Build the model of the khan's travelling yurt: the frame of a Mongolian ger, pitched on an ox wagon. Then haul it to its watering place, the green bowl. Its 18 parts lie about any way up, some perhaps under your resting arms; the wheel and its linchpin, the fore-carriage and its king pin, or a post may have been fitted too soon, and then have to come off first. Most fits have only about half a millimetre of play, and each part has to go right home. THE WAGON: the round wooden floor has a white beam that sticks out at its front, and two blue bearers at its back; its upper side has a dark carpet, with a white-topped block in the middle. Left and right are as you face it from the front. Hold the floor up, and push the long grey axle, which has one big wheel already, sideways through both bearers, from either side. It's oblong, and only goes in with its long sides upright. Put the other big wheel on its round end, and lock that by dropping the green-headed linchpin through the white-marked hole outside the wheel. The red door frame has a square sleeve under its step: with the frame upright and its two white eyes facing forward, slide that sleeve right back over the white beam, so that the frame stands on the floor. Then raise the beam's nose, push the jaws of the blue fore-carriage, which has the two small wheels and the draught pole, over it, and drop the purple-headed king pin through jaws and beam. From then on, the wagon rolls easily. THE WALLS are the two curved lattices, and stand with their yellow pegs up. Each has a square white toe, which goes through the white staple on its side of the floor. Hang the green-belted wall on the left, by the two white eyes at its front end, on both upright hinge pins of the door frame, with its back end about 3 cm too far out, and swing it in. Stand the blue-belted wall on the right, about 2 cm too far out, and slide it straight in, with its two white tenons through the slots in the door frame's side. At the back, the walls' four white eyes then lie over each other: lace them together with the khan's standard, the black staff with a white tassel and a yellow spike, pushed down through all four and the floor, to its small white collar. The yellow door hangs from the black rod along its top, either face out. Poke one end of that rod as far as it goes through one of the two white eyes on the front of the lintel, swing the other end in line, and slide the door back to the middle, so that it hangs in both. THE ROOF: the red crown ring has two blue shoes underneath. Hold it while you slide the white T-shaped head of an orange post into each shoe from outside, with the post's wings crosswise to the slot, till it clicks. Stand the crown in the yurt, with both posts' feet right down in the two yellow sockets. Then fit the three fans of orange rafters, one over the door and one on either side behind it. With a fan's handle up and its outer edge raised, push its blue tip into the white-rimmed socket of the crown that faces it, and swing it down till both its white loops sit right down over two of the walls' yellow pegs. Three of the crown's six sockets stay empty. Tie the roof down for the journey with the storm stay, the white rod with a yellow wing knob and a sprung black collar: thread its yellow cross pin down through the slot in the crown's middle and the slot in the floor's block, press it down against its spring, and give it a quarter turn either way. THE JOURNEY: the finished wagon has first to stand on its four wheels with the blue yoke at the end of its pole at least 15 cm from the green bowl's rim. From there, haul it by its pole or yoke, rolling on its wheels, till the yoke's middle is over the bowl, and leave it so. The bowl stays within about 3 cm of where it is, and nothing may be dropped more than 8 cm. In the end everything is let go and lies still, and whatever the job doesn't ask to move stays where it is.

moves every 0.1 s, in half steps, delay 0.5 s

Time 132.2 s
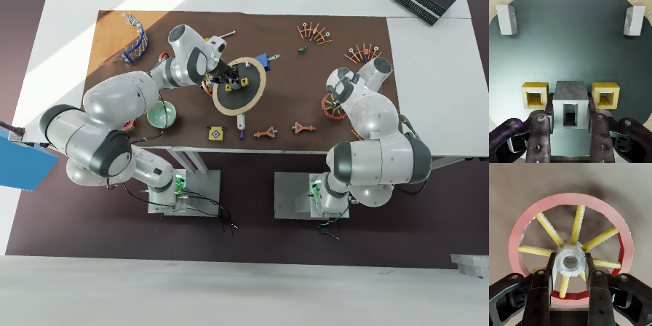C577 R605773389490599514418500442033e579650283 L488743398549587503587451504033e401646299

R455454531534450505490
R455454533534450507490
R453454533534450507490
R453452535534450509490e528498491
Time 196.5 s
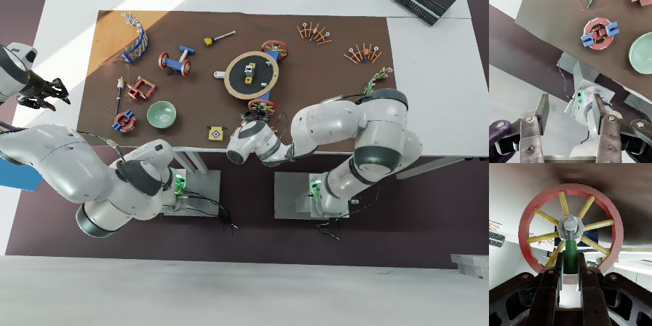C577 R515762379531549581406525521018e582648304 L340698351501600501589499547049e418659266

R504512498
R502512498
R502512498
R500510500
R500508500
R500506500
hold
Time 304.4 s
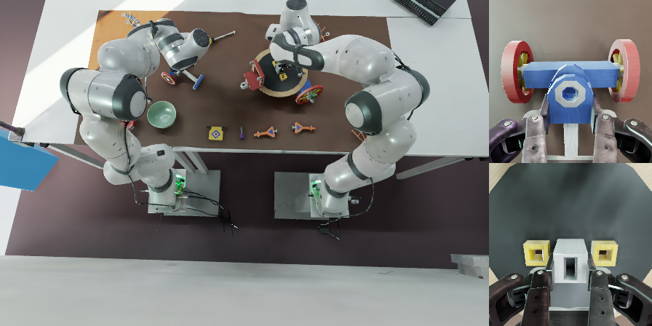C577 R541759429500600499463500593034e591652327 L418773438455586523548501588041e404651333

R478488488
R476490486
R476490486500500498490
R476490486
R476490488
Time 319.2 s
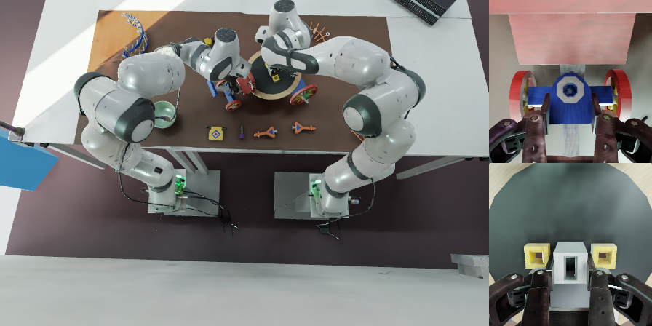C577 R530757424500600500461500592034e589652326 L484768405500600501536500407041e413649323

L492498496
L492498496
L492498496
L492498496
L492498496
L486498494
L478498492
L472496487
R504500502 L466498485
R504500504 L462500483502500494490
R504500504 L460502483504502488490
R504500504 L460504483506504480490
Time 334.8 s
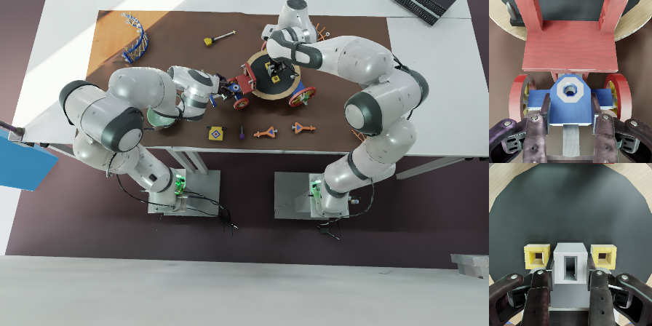C577 R531759425488599495461500592034e590652326 L487769406565572526538499407041e407647315

R496502500
R496502500
R496502500
R496502500
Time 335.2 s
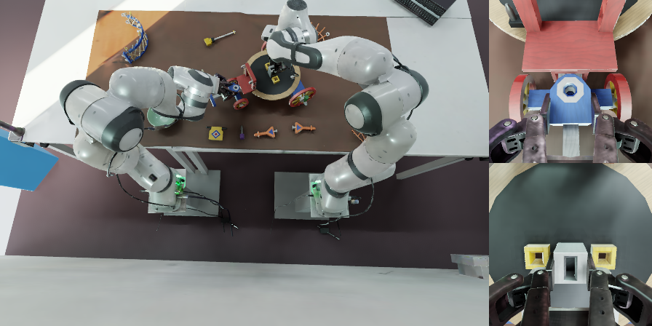C577 R531759425488599495461500592034e590652326 L487769406565572526537500407041e407647316

R496502500
R496502500
R498502500 L502500500
R500502500 L500502500
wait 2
R500502500500500500514 L500502500500500500514
L500502500
R500500500500500500516 L498500500500500500514
R502500498500500500510 L496502498500500500508
R514502498 L488512492
R520502502 L484516488
R522484502 L468494481
R520466502 L452472477
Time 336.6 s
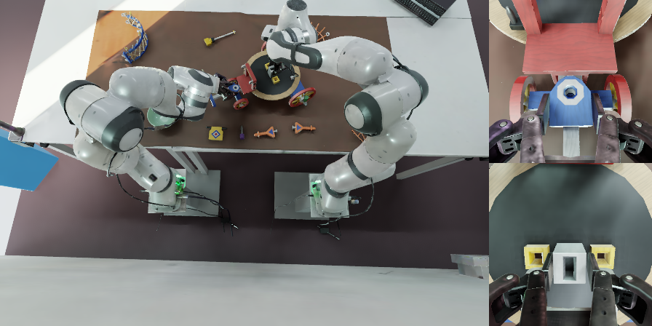C577 R528759425487599496460498592049e590652326 L488768407566571526536501407055e407647316

R518444498 L433444471
R516426496 L419418462
R514428494 L431424461
R512440492 L451442461
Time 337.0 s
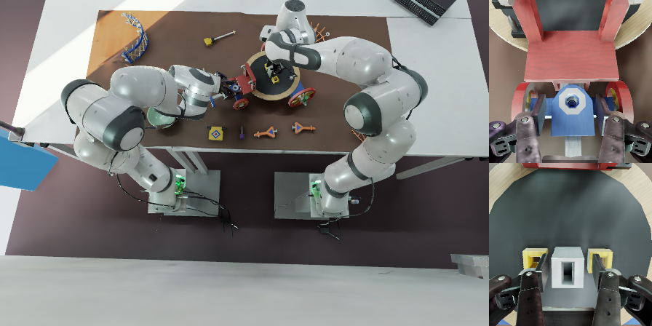C577 R529759425487599496460498592050e590652326 L488769407565571526536500407055e407647315

R510458492 L469466465
R508472492 L481486472
R508478492 L484494480
R506478494 L486494482
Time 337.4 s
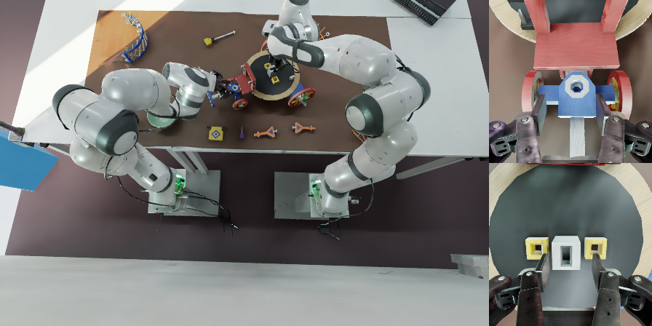C577 R531751426488599497461498592050e591651324 L481763406564572526536502407055e402646311

R508476494 L488492486
R508476492 L490490490
R506480492 L492490494
R506486490 L496494496
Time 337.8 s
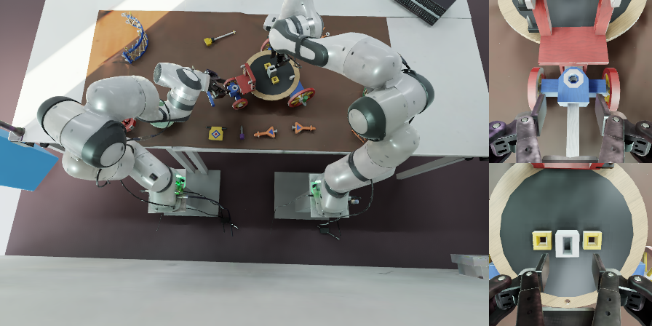C577 R532746426488599498461497592050e592650322 L479760404565571526536502407055e397646304

R504490490
R504494490
R504494490 L502504504
R504494490 L502504504
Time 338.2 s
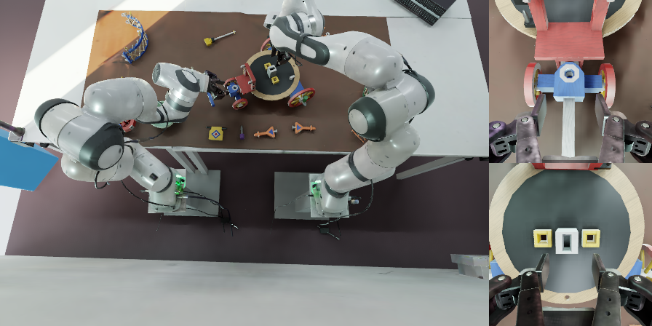C577 R532743426488599497461498592050e592650322 L477759402565572526537500407055e395646303

R504494492 L502504504
R502496496 L502504504
L502504504
L502504504
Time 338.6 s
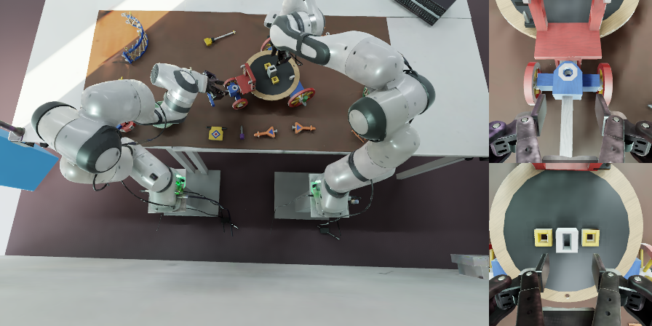C577 R532743426488599497461498592050e592650321 L477758401565571526537500407055e394646301

L502504504
L502504504
L502504504
R482492480504492496500 L476492496494492504500
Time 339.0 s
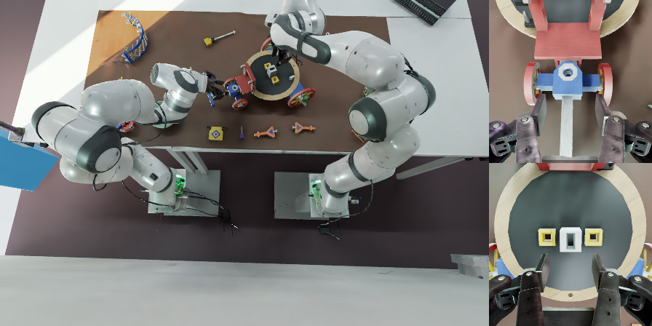C577 R533742425488599496462499592050e592650321 L477758401565571526537500407055e394646302

R465484459510484492500 L450478485490482504500
R449474441516476488500 L426466477488474506500
R445474427520472484500 L411454462490470504500
R452478421522470482500 L405444450492470502500
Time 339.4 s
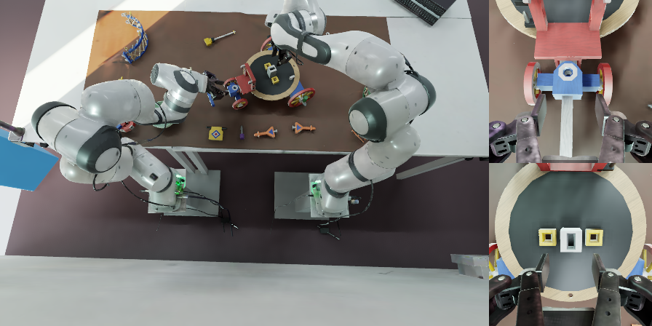C577 R533742425488599496461499592050e592650321 L477758401565571526537500407055e394646301

R458482421524472482500 L403442444492470502500
R463488427526472483500 L401442442492470502500
R463494431528472483500 L401446444492470502500
R463498433528472485500 L403448448492470504500
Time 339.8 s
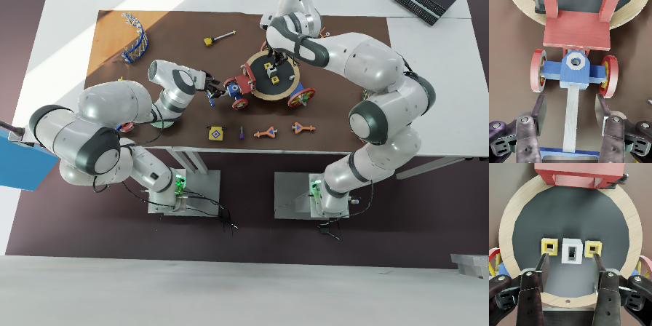C577 R525738420489599498452497588050e591649317 L470757402559576526546495411055e392647295

R463502431528474485500 L405450450492468504500e531590331
R465504431528474487500 L405452452492468506500e545594343
R467506431528474487500 L405452456494468506500
R469510431530474487500 L405454456494468508500
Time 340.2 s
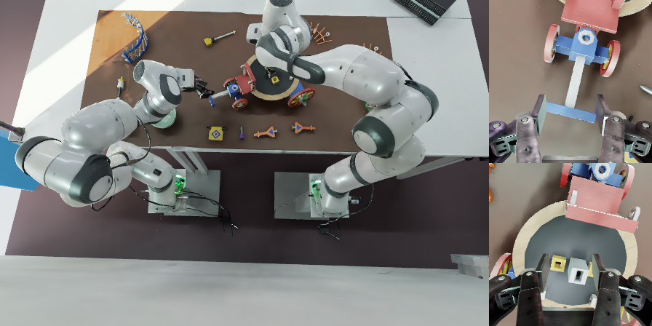C577 R517735408496600505439493579050e591647309 L456750396554579528558489419055e388652277

R471512431530474487500 L409454458494468506500
R471516429530474487500 L411454458494468506500
R471520429530476489500 L413454458494468506500
R473524427530476489500 L413452460494468506500e575580435
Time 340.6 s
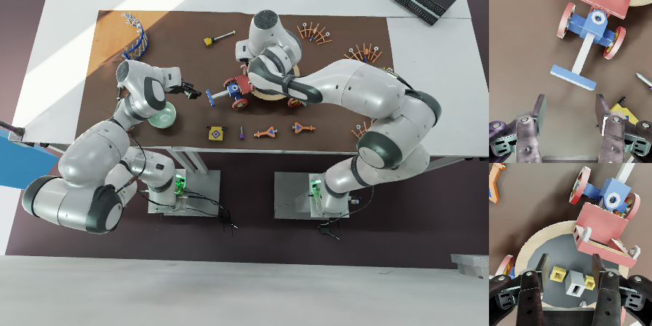C577 R509735397500599514427491568050e592646302 L443744390548583529569484430055e393662259

R473526429530474491500 L415448462494470506500e577570450
R477532428528474491500 L415444464494470506500
R479536428528474491500 L413442466494470506500
R479538428528474493500 L417442468492470506500
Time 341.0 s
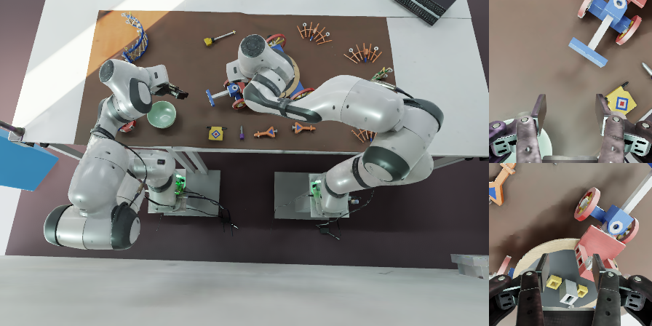C577 R503737384504597525416490553050e593646295 L427739384539587529581482444055e403672246

R481542428530472493500 L419442468492470504500
R483546426530472493500 L421442468492470504500
R485550426528472495500 L421442468492470506500
R489554426528472495500 L421442468492470506500
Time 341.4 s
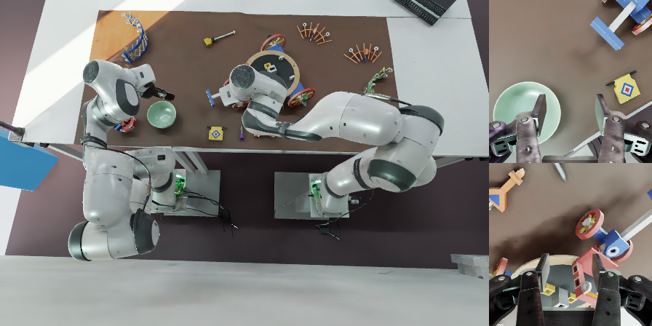C577 R498742372506594534408492539050e593646290 L414734379531591528589482459055e412678242

R491556430526472497500 L421444468492472506500
R491558430526472497500 L423444470492472506500
R493540450520480498500 L444456481494480504500
R493546454518480500500 L444456483494480504500
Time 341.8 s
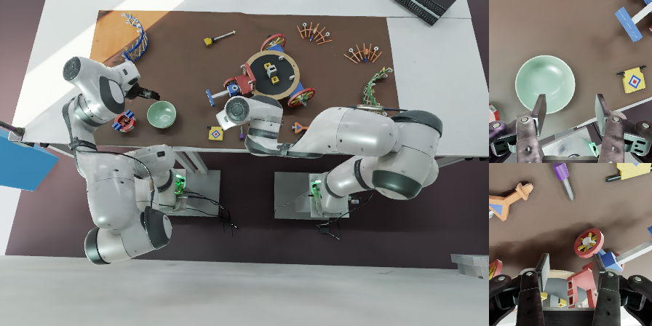C577 R496749362507590543404494527050e594646287 L402728374526593526594482472055e419680242

R491552458518480500500 L438456483490478504500
R489566452518476500500 L426452479488476504500
R489582460514478500500 L418448478486474504500
R487590472510480500500 L416446478486474504500
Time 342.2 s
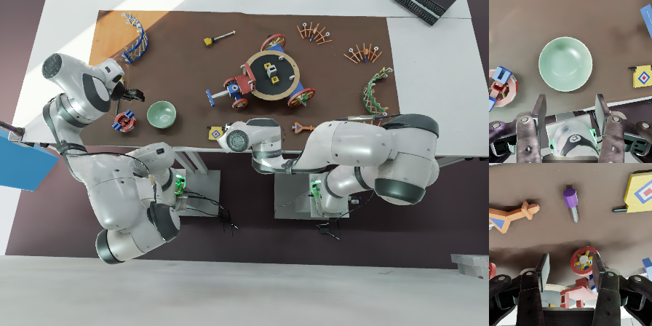C577 R495758352505585552401498514050e593647285 L390722369519595524598484487055e425679244

R484594486506484502500 L416446478486472504500
R480574490500488504500 L416446480486472504500
R478554488494492506500 L416446480486472504500
R476530488494494506500 L416446480486474504500
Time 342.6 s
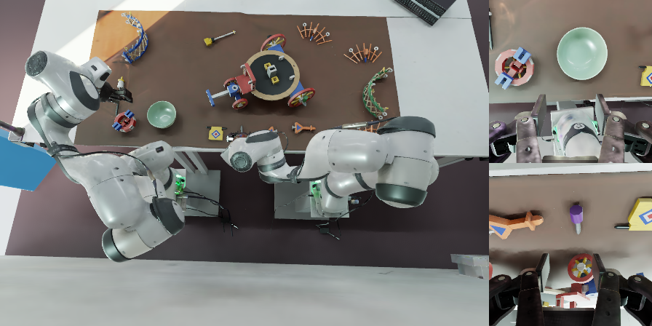C577 R496766346503579562400501503050e591647286 L378717364513597520599486502055e428677249

R472512487498496508500 L416446480486474504500
R470504489500496508500 L416446482486474504500
R472504489500496508500 L420450484486476504500
R478506490498496508500 L440458493490482504500
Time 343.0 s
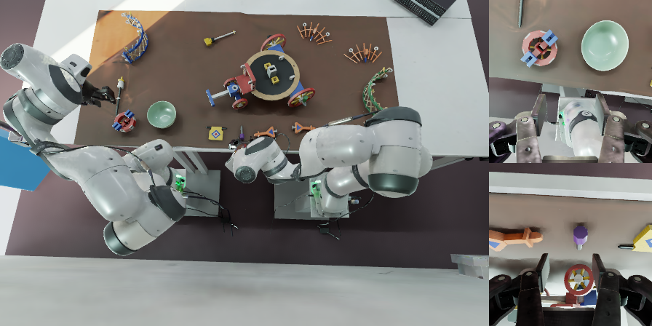C577 R498775346502577563400504499050e587647291 L365711358508599515598490519055e430671255

R486508494498498506500 L450462497492486502500
R492508498 L458466499492488502500
R498504500 L462468499494488502500
L468470501496490502500
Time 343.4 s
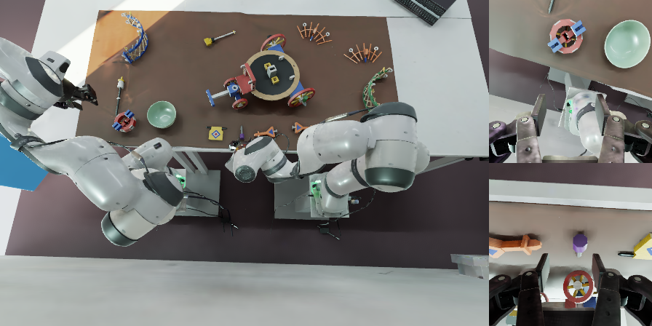C577 R496775345500577564400502498050e585647293 L354706354504600509595493532055e430666261

L472474503496492502500
L478476504496494502500
L482478506
L482478508498498502500
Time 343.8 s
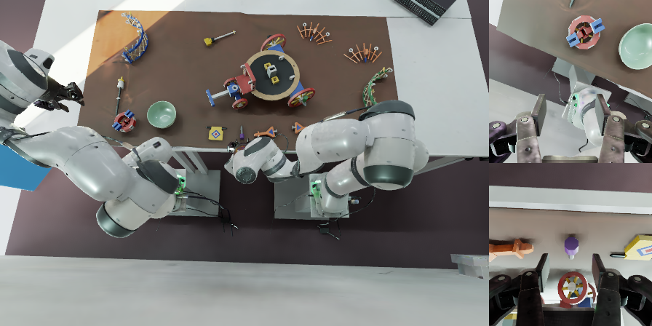C577 R494776345498578563400500497050e585647295 L347703351502600504592496540055e428662267

L482478508498498502500
L484480508498496502500
L490482510
L494484512
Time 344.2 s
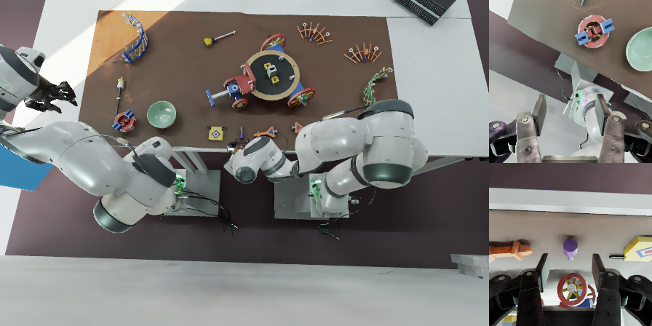C577 R494777344498578563400499497050e584647295 L343701350501600502590498545055e427660269

L498486512
L500488514
L500488514
L500488514
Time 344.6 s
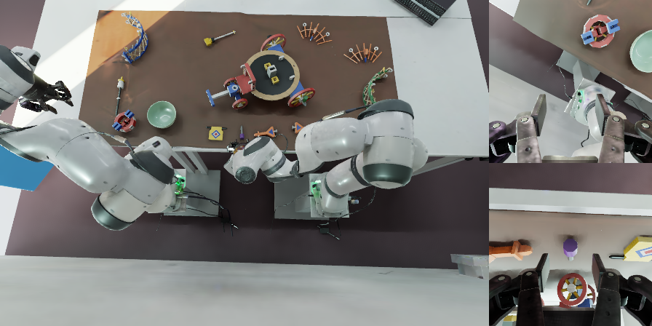C577 R494777344498578563400499497050e584647295 L341700349501600500588499547055e426659271

L502488512
L502492512
L504496510
L504500506
L506500504
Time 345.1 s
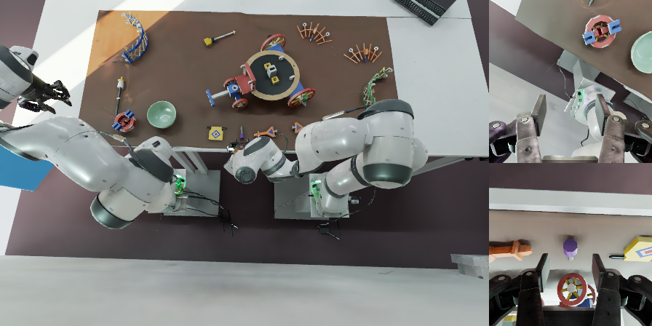C577 R494777344498578563400499497050e584647295 L340699349501600500588499548055e426658272

L504500502
L504500502
L504500502
L504500502
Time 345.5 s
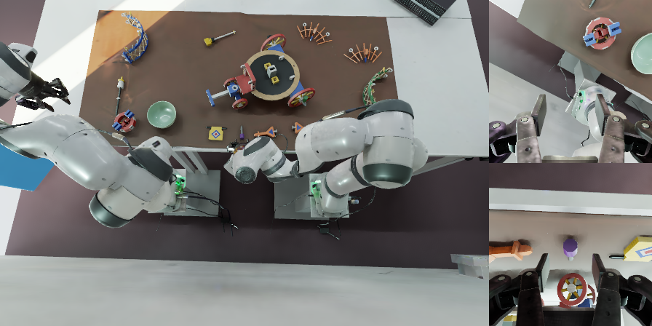C577 R494777344498578563400499497050e584647295 L340698350500600500588500547055e426658272

L504500502
L504500502
hold
R504502498
R502502498
hold
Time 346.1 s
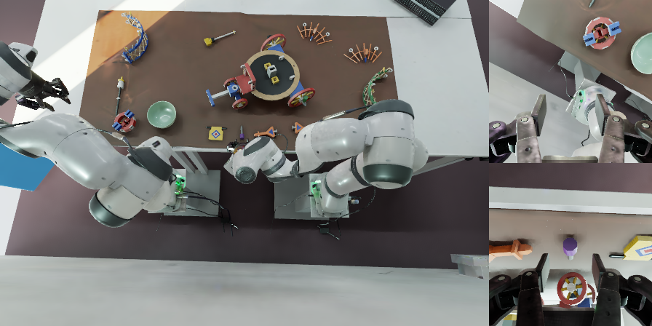C577 R494776345498578563400499497050e585647295 L340698350500600500588500547055e426658273

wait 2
R500514510
R500526520
R499534526
R497542528
R496542518492504500500
R494542516492504500500
R490538516492504500500
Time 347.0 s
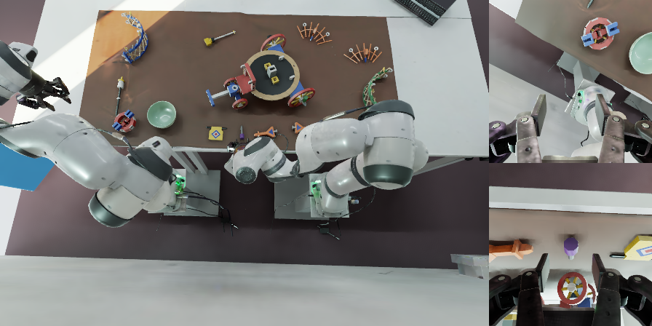C577 R494776346497576564400500496050e584647296 L340698351500600500588499547055e426658273

R486536516494504502500
R484536518494504502500
R484534518494504502500
R482534518494504502500
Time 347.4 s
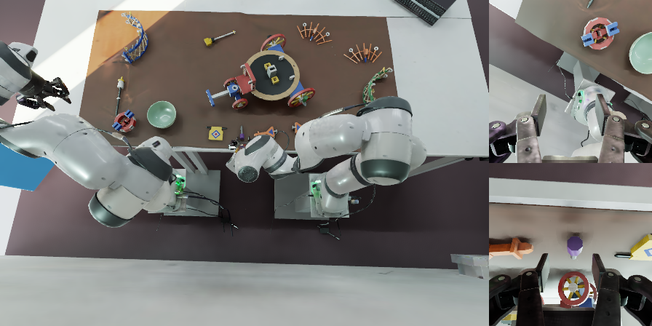C577 R496779348497576564400500496050e583648298 L340698351501600500588499547055e426658272

R482530516494504502500
R482526514496504500500
R482522512496504500500
R482518510
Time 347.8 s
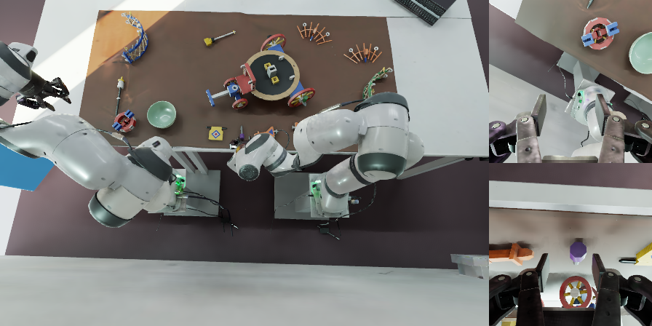C577 R496781350497577564400500496050e582648301 L340698351501600501589499547055e426658272

R482518508496504502500
R482516508
R486520506494504500500
R490522500494502500500
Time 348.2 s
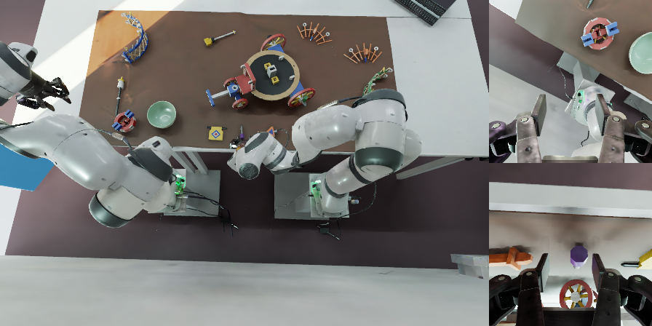C577 R496783351497577564400500496050e581649304 L340698351500600501589499547055e426658272

R496520496
R500516494
R502506494
R502498496
